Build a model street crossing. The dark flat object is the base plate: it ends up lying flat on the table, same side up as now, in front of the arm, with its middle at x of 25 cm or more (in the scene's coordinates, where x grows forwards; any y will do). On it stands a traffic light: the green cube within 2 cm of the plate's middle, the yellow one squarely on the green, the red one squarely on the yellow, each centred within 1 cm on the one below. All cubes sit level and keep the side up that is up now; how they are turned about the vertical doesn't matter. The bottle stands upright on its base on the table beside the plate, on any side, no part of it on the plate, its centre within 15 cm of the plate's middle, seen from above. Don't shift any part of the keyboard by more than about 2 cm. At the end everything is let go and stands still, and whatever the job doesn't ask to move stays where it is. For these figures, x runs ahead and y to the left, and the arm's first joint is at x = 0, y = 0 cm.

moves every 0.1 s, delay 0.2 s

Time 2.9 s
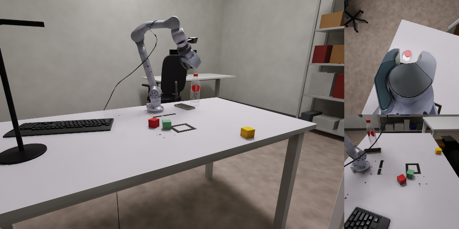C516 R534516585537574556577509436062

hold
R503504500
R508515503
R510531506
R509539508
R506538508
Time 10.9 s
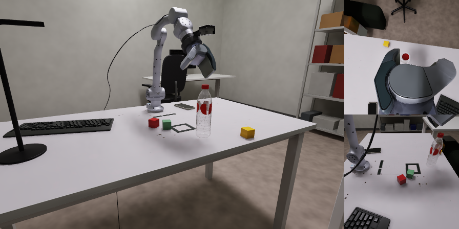C516 R534517452540577451420504440101

R500498498
R500499499
hold
hold
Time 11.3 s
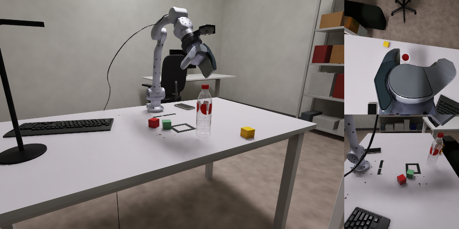C516 R534516451540577451420503440101

hold
R502502503500499500500
R509507510500495503500
R518515522501489506500
R526523534502482509500
R531529545503477512500
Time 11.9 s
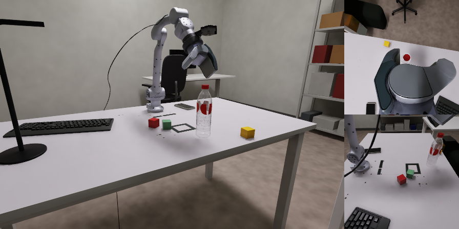C516 R538518455541578453425500434101

R534534556503473514500
R534538567502468516500
R531541576502463518500
R525541584501459519500
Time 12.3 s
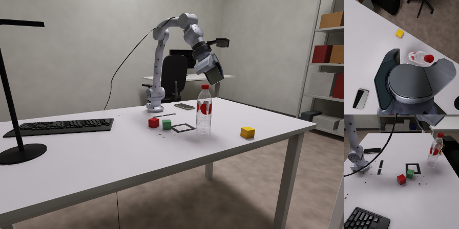C516 R551531476540587471457489410101

R517541589501456519500
R506540593501454519500
R495539592500452520500
R484536590500450520500
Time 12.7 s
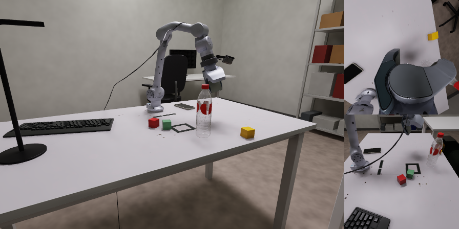C516 R559546510526596492522486404101

R474532585500449519500
R464528577499449518500
R457524568499450518500
R452520558499452518500
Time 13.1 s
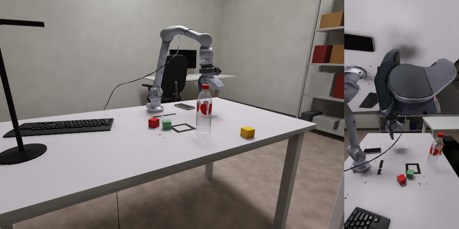C516 R550559544501600501584499446101

R451516547499455517500
R451513536499458516500
R453510527499461515500
R458507519499466514500
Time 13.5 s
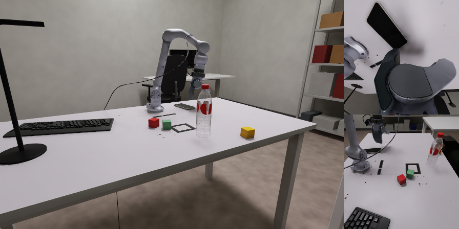C516 R531566564480598493597521509101

R464504512498471512500
R470503507498477510500
R477502503499483508500
R485501501499491505500
